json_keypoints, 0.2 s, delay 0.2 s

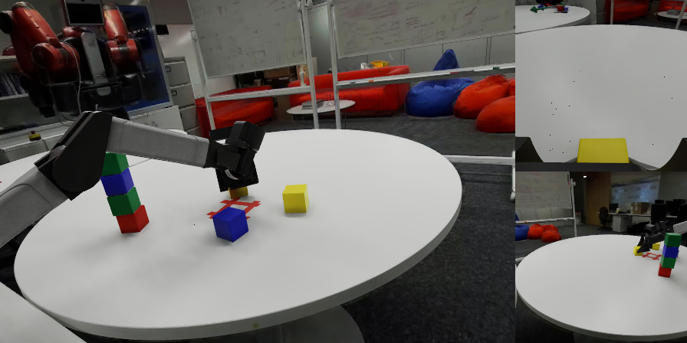R 645 -44 27, 63 71 -31, 75 -66 -1, 47. Camera 45 -583 328, 75 57 -32, 55 -82 -16
{"arm": {"points": [569.3, -129.3, 65.1, 619.6, -21.6, 27.7, 669.8, -66.1, 27.2]}}

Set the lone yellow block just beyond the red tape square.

{"arm": {"points": [557.7, -126.6, 98.4, 624.3, -33.6, 60.4, 640.9, -48.4, 59.8]}}
